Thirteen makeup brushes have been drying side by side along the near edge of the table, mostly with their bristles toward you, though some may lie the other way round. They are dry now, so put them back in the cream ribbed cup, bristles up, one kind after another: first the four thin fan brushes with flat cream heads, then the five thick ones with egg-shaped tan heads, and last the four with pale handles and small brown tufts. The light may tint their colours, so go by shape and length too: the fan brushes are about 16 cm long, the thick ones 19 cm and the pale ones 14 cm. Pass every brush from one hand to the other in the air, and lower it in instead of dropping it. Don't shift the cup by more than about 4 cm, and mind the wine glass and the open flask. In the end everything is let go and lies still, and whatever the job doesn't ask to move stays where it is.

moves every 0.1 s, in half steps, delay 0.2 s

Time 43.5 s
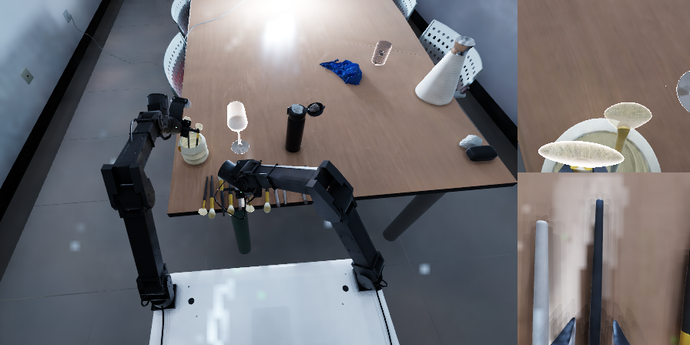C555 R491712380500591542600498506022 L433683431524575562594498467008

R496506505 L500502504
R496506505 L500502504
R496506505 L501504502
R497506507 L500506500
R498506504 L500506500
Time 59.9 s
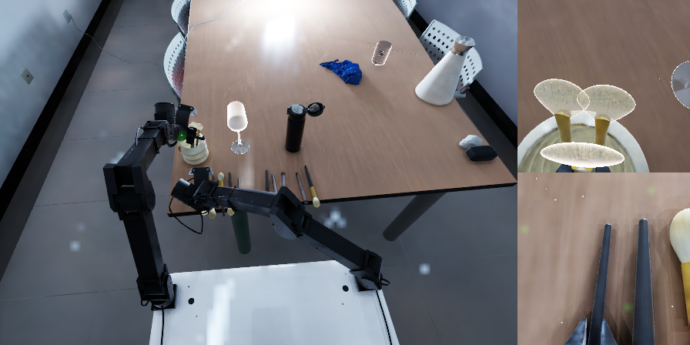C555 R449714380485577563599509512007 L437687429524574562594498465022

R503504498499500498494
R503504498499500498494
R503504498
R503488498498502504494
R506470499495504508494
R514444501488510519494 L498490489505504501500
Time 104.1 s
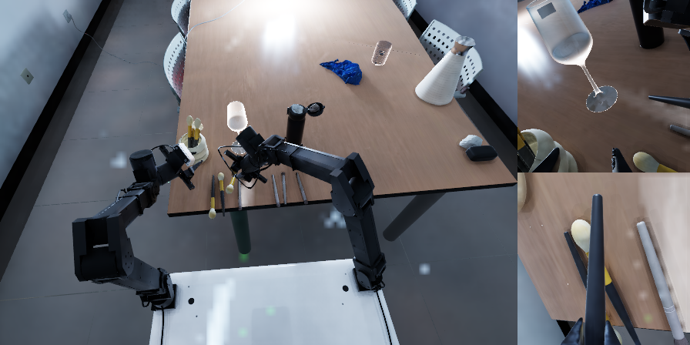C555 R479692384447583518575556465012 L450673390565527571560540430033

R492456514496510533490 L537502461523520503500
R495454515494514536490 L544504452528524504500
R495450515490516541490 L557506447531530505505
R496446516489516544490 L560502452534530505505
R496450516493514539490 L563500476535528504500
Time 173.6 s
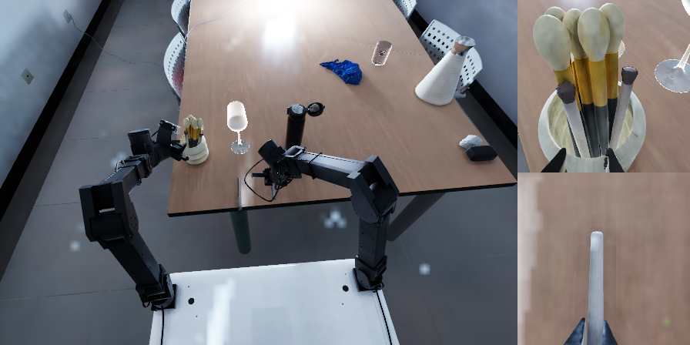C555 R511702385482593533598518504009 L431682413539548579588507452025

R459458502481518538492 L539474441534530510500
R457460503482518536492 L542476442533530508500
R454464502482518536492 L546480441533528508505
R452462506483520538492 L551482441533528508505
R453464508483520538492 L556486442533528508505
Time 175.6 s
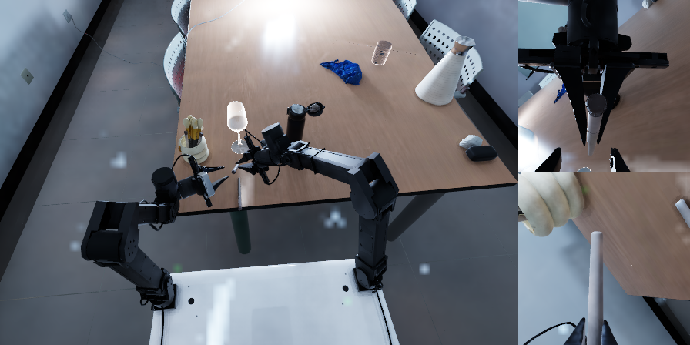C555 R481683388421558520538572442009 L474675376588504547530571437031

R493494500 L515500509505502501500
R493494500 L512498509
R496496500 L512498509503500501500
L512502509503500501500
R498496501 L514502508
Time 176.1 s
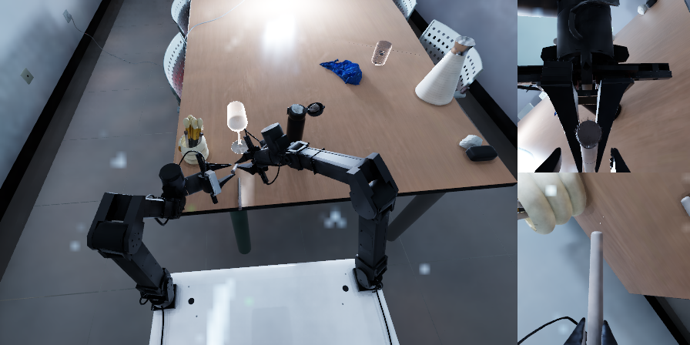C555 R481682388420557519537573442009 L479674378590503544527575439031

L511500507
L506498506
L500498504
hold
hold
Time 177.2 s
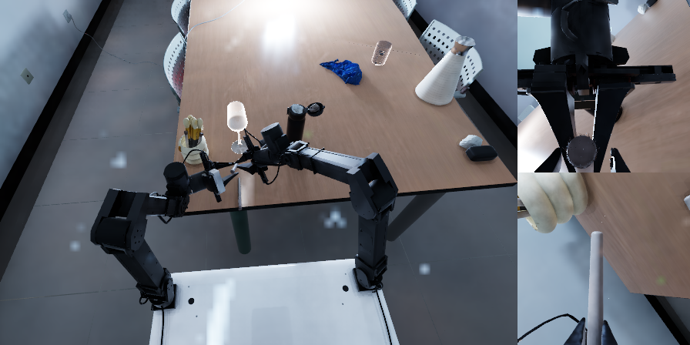C555 R480682388420556519537573443009 L481675380590503544527575440031

L502500499500502500482
L501500497500502500491
L501500497500502500491
L501500497500502500491
R500500500500500500516
R500500500500500500516
R501500502500500500513
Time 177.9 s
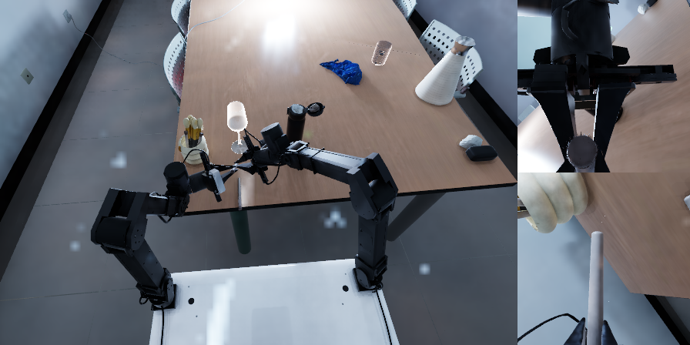C555 R480682388420556519537573443011 L481675380590503544527575440010

hold
hold
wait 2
R508498498503498493500 L488492503495492499491
R513496494506496487500 L477484500489488497491
R520498490510490475500 L457472503480480494491
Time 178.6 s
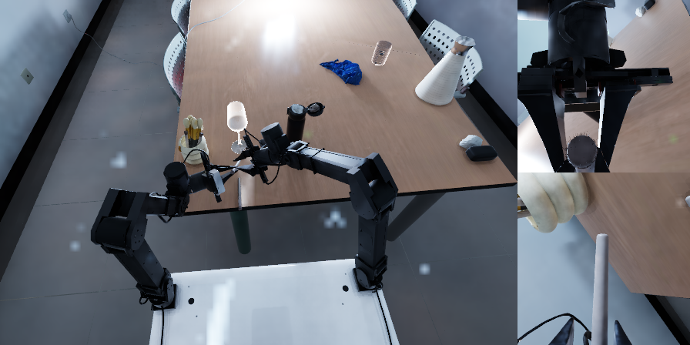C555 R480681388420557519538573443024 L481674379590503543526575439010

R523500488515488467500 L444468508471474492491
R521508485518486464500 L437468520466470490491
R517514482519484462500 L437472524463470490491
R514520484519484462500 L438474533463470490491
R512528486517484462500 L439476537465470489491
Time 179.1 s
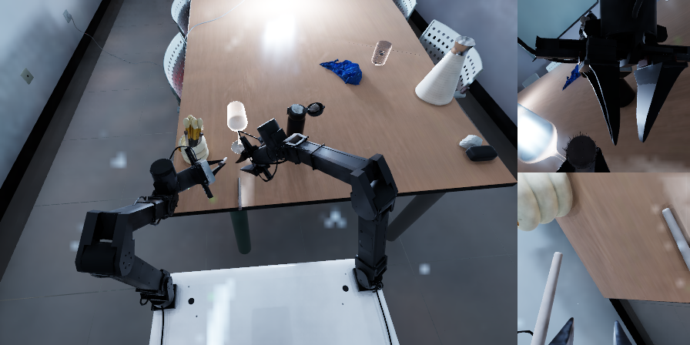C555 R483681386430569518556569454024 L471667382581507558541563434010

R509532485516486460500 L440478544465470489491
R509532485517486462500 L439480546466470490491
R508522490512490474500 L460488531477480493491
R509522492510490475500 L460490531477482493491
R506524491513490471500 L455488541474480492491
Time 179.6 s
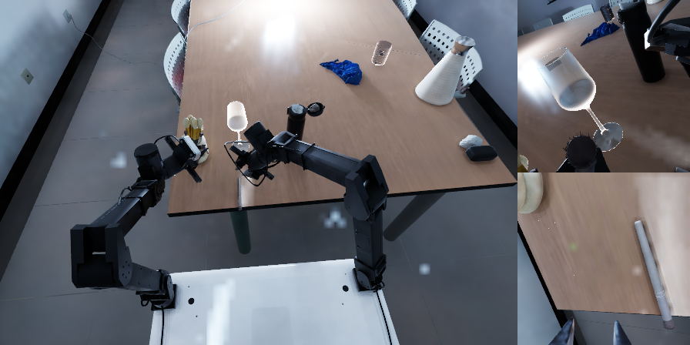C555 R484686382448583520578556472024 L456660392566519573562543434010

R509522495512492474500 L461488536480482494491
R505524490511490472500 L462494537479480492491
R505526490514490468500 L457490545473476491491
R509522495512492474500 L464490536480480494491
R507524489511490472500 L465494538477480493491
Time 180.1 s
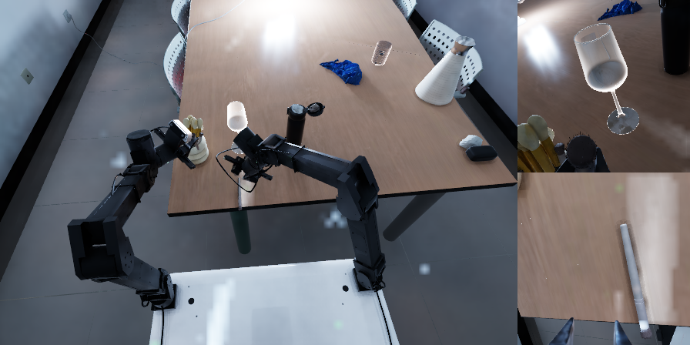C555 R483690381462589525589542483024 L446658402555529578573528438010

R504528491515488467500 L459496548473476491491
R506534491518488461500 L454496559469470491491
R505534485517486462500 L461502554470472490491
R509522492512492474500 L474506534479480492491
R511516498511494477500 L484510528481482493491
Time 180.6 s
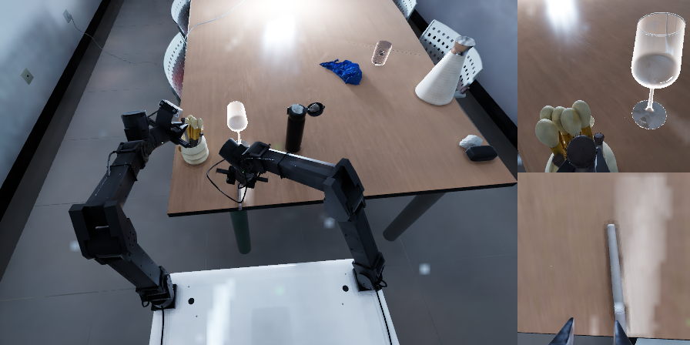C555 R481696378480593531597523497024 L437656414542543580585513449010

R508516498511494477500 L490508530482484494491
R509518499511494477500 L490508530482484494491
R509516495508494479500 L493508523485486495491
R509508499508496486500 L495504515491492496491
R512506500506498487500 L498504513493494497491
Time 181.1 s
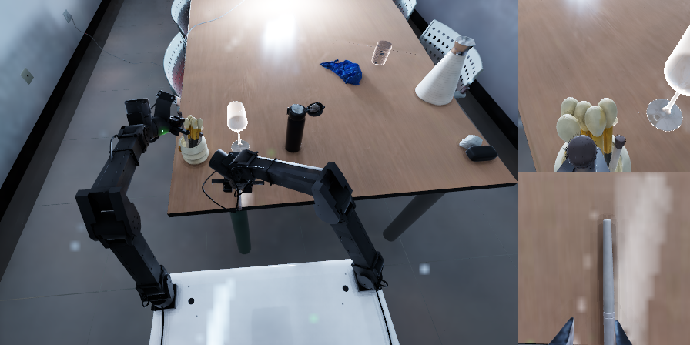C555 R481700376490593536599510504024 L434659421533552579591503459010

R510506501506498487500 L502504511495494496491
R509510499506498487500 L503506512493492497491
R511508498506498487500 L501506513493492497491
R511508498508498486500 L501506513493494497491
R509506499506498487500 L499504510496494498491
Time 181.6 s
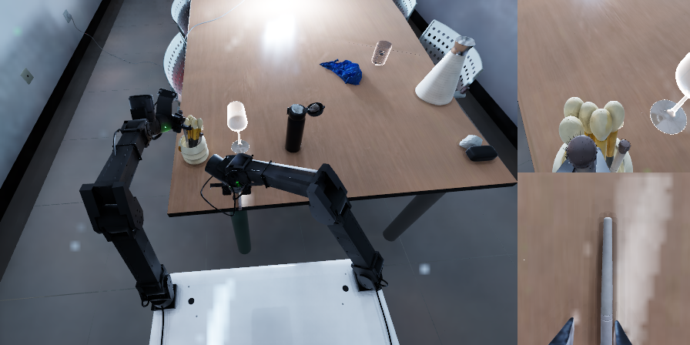C555 R480702376494592539600504506024 L434661424530556577593500464010

R510502501504500491500 L500500504
R511500503503500493500 L501496502
R512498504503500493500 L501494502
R512498504503500493500 L501494502
R511500503503502493500 L501496502
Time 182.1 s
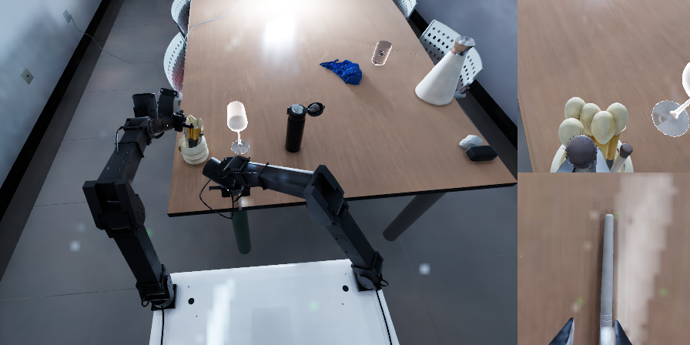C555 R480703375496592540600501508024 L434662425529557577594499466010

R508500502
R505500501
hold
hold
hold
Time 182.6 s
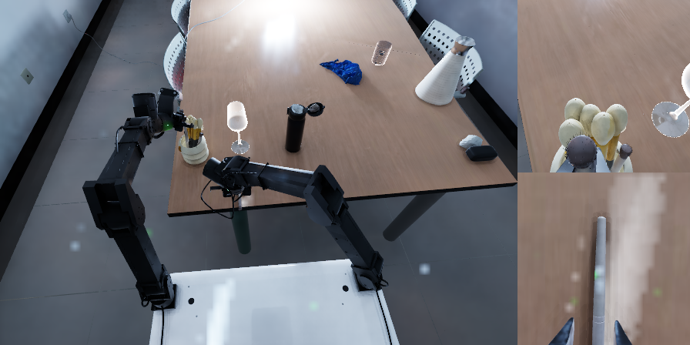C555 R481702376499591541600498507024 L434661425529557577594498466010

hold
R501508502 L499512498
R501516506 L498528497
R501528513 L498554492
R500536516 L498562489
R500534516 L499562491
R499528514 L500548493
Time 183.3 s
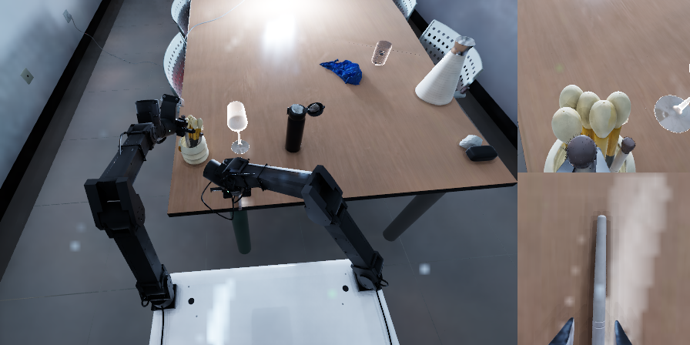C555 R481707377499591541600498507024 L435671424529558576594498466010

R496520509 L498530497
R495516508 L498524497
R497514507 L499524494
R499514505 L500526493
R498512504 L500522496
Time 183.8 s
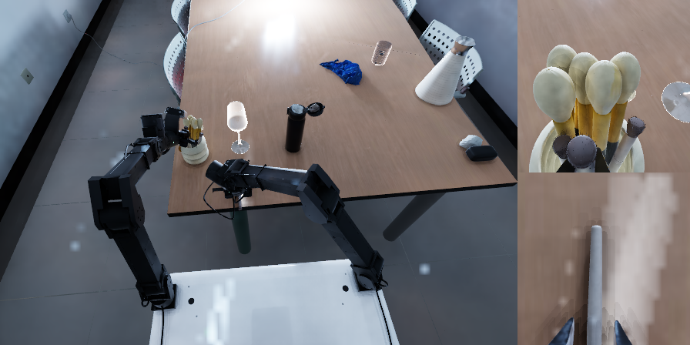C555 R482711379500591541600497507024 L434680423528557577594498467010

R497510502 L501516497
R499510503 L500518496
R499508503 L500520496
R498508504 L501522495
R497510502 L500520496
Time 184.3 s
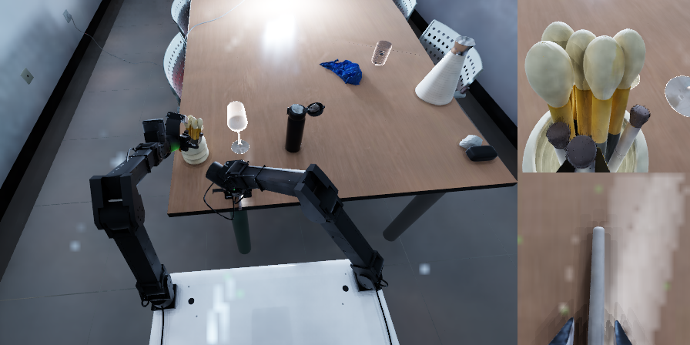C555 R481713380499591542600498507024 L434684422528557577594498467010

R498508501 L501512497
L501508497
L501506497
L501504497
L501504497
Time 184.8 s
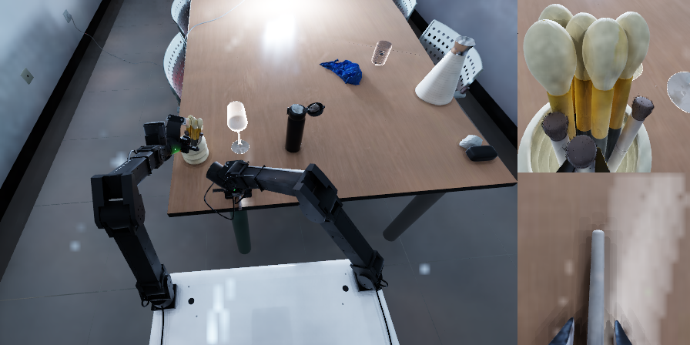C555 R481714381499591542600497507024 L434686422528557577594498467010

L501506497
L501504497
hold
hold
hold
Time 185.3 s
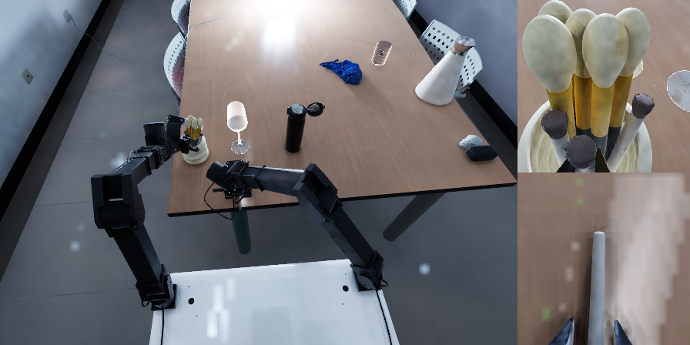C555 R481714381499591542600498507024 L434686422529557577594498466010

R498502497498500501476 L502502499500502500516
R498502497498500501476 L502502499500502500516
R505502497499500498488 L500500500500500500513
R506500499501500497492
R506502499501500497492
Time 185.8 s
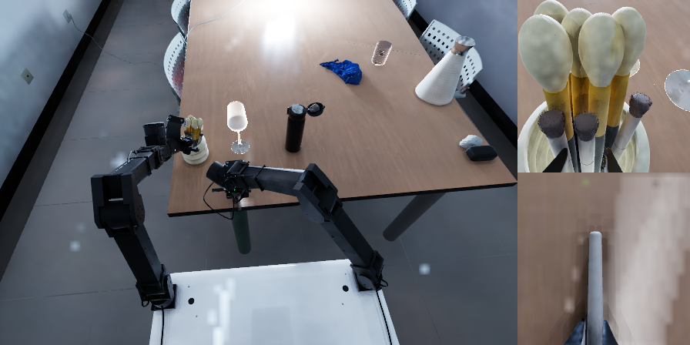C555 R480714381497591541600500508009 L434686421530557577594498465024

R504500500501500497492
R504500500
R504484500497502502492 L495494489504504502500
R503468501495504508492 L493486476509508504500
R497446502490510522492 L496470458519518505500
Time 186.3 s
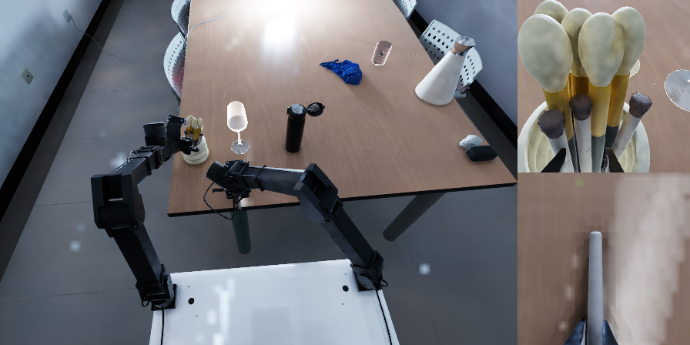C555 R481714380498591541600498508009 L434687421529557577594498465025

R487424510489514535492 L500454451529526506500
R484422512488518542492 L511454444533530508500
R486432511488518542492 L517460443534530510500
R483444510487516543492 L527466444531530509500
R480446512487516543492 L529470445531530509500
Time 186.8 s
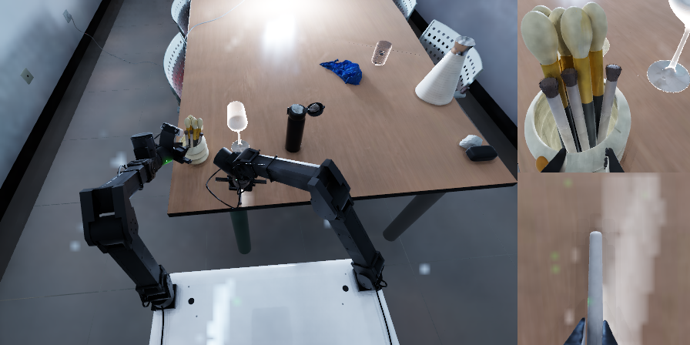C555 R483703381485594531598517496009 L434681409540545580587509451025

R481448514487516543492 L537474445531530509500
R482450516488518542492 L540478443534530510500
R482452516488518542492 L547480443534530510505
R481452514488516545492 L550482444533530508505
R479452515488516545492 L554484446531530509505
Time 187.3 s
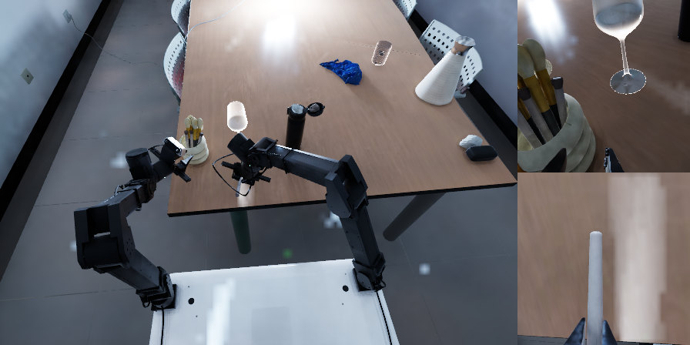C555 R483696382466591522590539481009 L440677396554531578575525439025

R480452517489516544492 L556488445531530509500
R481452519489516544492 L557488447533530508500
R481452519489516544492 L558490448533530508500
R481452519490518546492 L557488451533530508500
R481452519490516546492 L558490453531530509500
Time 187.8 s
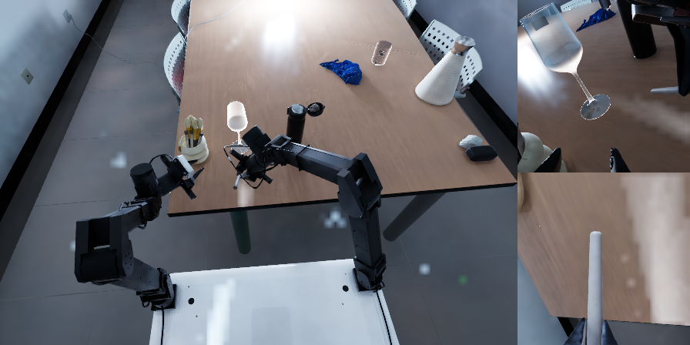C555 R483690384443580517571559461009 L453676383570516569557546432031

R481452519490516546492 L559492459531528509500
R482452520490516546492 L561492465531528509500
R483454518492514540492 L563496488531526509500
R483456515495510534492 L561498505527524507500
R486460511500504523492 L541496510519516505500
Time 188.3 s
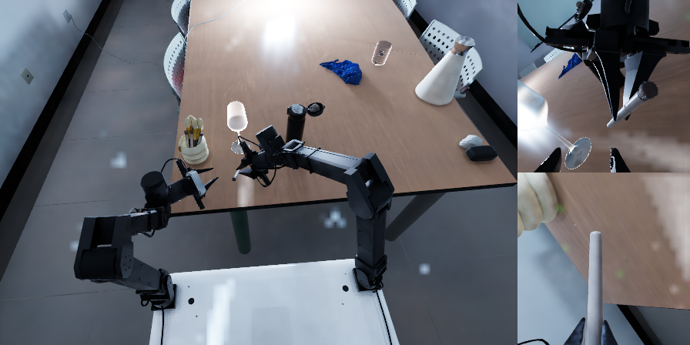C555 R482687386427566518549568445009 L466675375583507556540563434031

R486466508505502516492 L532494511514510503500
R488470507507500512492 L531496512509508504500
R488472507506498510492 L529498513508508502500
R489472509506498510492 L523500511507506503500
R488472507505498509492 L517500508505504501500
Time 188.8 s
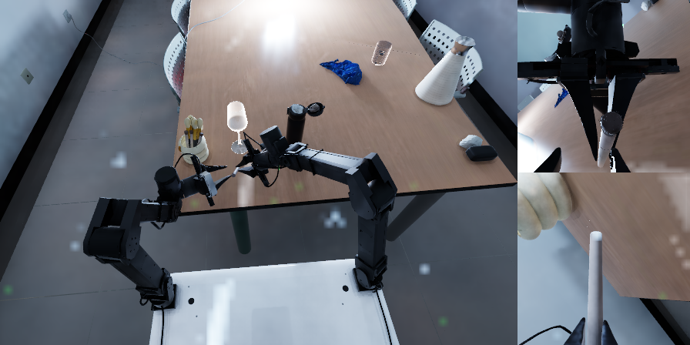C555 R481685387422560518540570440009 L476675377588504546530572438031

R491476505506500506492 L516500507
R495484503505500504492 L514500508
R498492504 L515498509503502501500
L515498509
L512500509
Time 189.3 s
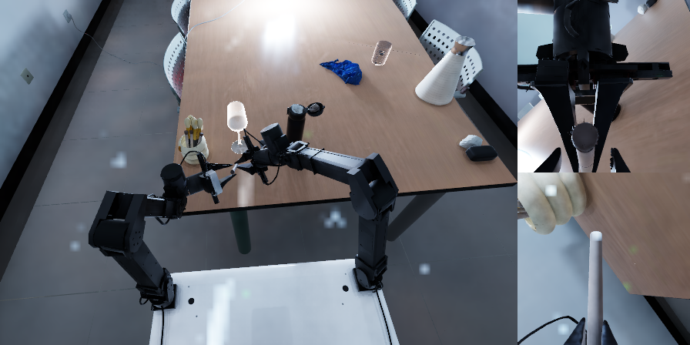C555 R480682388420557520537573443009 L480675379590503544527575439031

L508500505
hold
hold
hold
L501498502503500501469
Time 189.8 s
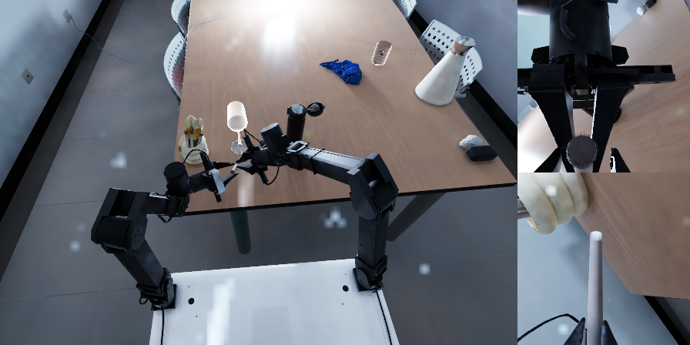C555 R480682388420557520537573443009 L481675380590503543527575439031

L501498502503500501469
L500500500500500500482
L500500500500500500491
L500500500500500500491
L500500500500500500491
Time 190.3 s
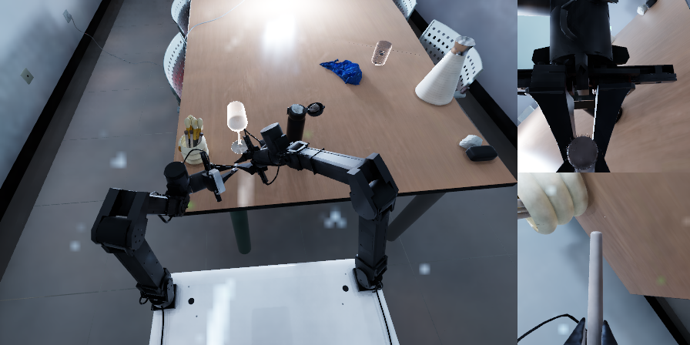C555 R480682388420557520537573443009 L482675380590503543527576440010

R500502500500500500516
R500502500500500500516
R500502500500500500513
hold
hold
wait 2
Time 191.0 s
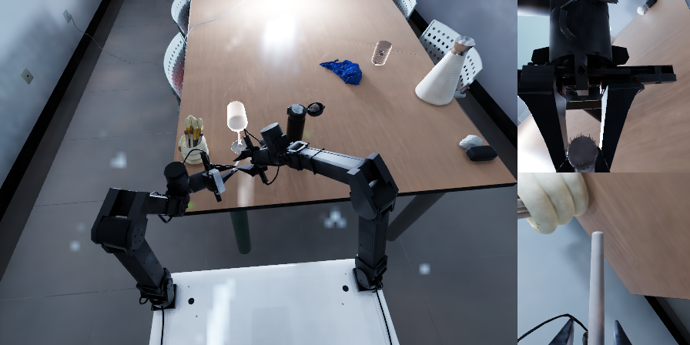C555 R480682388420556520537573443024 L482675380590503543527576440010

R508496498 L487492498495494499491
R516490495 L476484498489490497491
R530480488500500500506 L459472502478480495491
R541468487500498500506 L444468508469474491491
R547466485500498500512 L436468518466470490491
R546470484499498498509 L437474524463470490491
R547470481499496498516 L438476533465470489491
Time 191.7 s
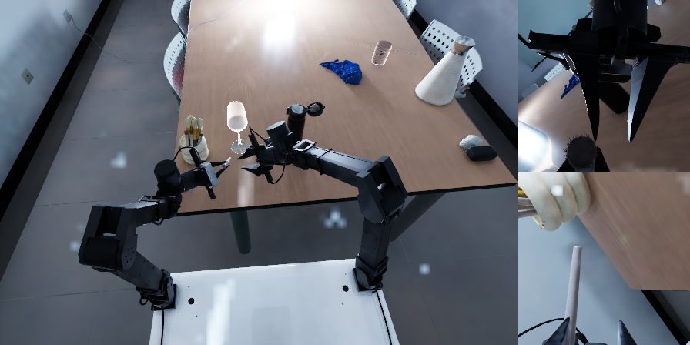C555 R487677387420556521536573443032 L472668381582507556539565435010

R547470481499496498512 L437476539465472489491
R531482486498498501507 L461488524477482493491
R528484485498498501514 L462488526477482493491
R536480485499498498513 L454484535474478492491
R528478485500496500508 L459484529480482494491
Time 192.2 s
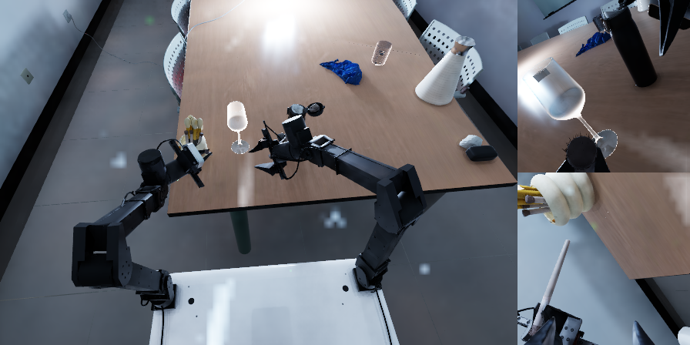C555 R495671385420556521536573442050 L461663388571515569555549432010

R525482487500496500510 L460490531478482495491
R523486488499496498509 L455490541474480492491
R518488487497498499506 L459490537480482494491
R509492492 L461494536477482493491
R501496495 L456492543473478491491
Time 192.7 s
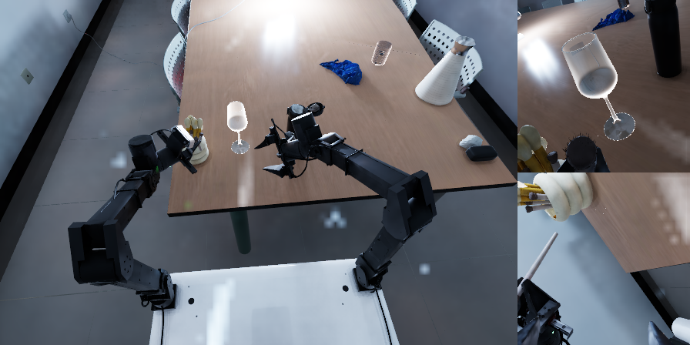C555 R502667383420557521537573442069 L450658398559524577569534436010

R501498495 L461490536480480494491
R501498495 L462496537477480493491
R500498493 L459496548471476492491
R500498496 L469498533480482494491
L471504534477480493491
